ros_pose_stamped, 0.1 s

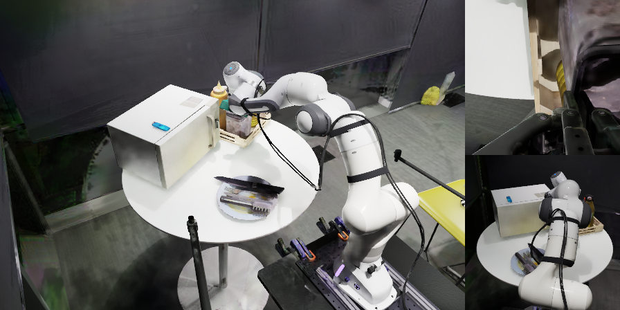R 821 -54 157, 27 -42 -86, 88 47 5, 8. Camera -372 732 1031, 67 -39 -63, -50 -86 0
pose: {position: {x: 0.8211, y: -0.0544, z: 0.1569}, orientation: {x: 0.503, y: 0.824, z: -0.114, w: 0.235}}
gripper: {position: 0.0075}

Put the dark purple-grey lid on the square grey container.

pose: {position: {x: 0.8173, y: -0.0530, z: 0.1492}, orientation: {x: 0.500, y: 0.827, z: -0.118, w: 0.229}}
gripper: {position: 0.0000}
